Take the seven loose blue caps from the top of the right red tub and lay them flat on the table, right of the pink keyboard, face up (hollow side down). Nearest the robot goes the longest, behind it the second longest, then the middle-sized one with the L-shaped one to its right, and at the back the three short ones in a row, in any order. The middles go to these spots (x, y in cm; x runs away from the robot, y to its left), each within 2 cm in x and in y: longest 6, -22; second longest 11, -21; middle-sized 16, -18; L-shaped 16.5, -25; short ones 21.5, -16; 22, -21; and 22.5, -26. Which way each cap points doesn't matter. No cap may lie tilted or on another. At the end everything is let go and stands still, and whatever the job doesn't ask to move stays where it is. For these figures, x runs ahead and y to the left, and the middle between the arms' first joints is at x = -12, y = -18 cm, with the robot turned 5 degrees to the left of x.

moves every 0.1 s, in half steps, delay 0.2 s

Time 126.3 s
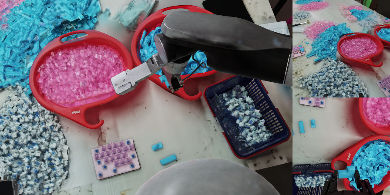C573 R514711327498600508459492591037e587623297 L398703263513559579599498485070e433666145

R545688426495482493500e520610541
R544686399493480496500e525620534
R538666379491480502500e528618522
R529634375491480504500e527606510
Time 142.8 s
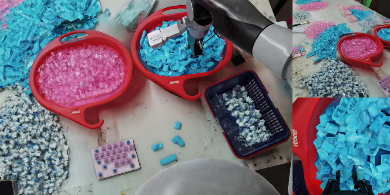C573 R536746366500600500477500597027e579647308 L398703263513559579599498485070e433666145

R500502500500500500494
R500502500500500500494
R500502498500500500494
R500502498500500500494
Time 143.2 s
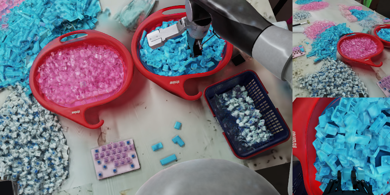C573 R536747366500600500477500597019e580649308 L398703263513559579599498485070e433666145

R500500500500500500494
R500500500500500500495
R500500500500500500495
R500488500500500500507
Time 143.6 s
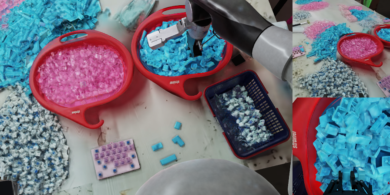C573 R536747365500600500477500597017e580649308 L398703263513559579599498485070e433666145

R500474500
R493456484
R487446465
R473436437502494500500
